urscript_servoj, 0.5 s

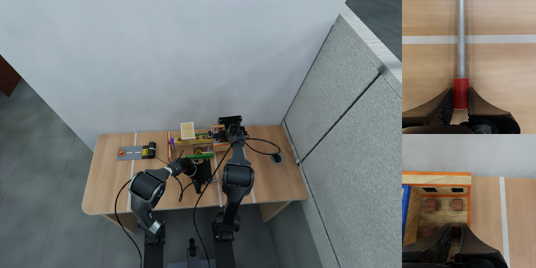R joints -11 101 -70 7 36 -17, 428 -208 107, 49 1 -87, 6 -100 2, 13. L joints -35 97 -44 -36 33 84, 220 -71 16, 1 -40 -92, -100 -4 0, 18. Camera -173 -37 1026, 56 -3 -83, -4 -100 0
servoj([-0.1858, 1.7627, -1.2228, 0.1169, 0.6315, -0.2960]) # right
rq_move(222) # right
servoj([-0.6155, 1.7007, -0.7632, -0.6244, 0.5747, 1.4618]) # left
rq_move(210) # left

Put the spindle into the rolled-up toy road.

servoj([-0.1858, 1.7627, -1.2228, 0.1165, 0.6314, -0.2949]) # right
rq_move(255) # right
servoj([-0.6518, 1.3675, -0.6588, -0.3469, 0.6203, 0.7825]) # left
rq_move(255) # left
